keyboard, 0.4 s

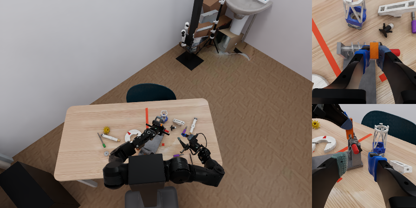R 151 1160 431, -71 18 69, 70 0 72, 30. L 22 1171 509, 34 74 59, 89 -4 -46, 10. Camera 1334, -1 86 51, 100 1 0

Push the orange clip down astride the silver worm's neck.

L> d8 f8 w4 i1 j1 x10
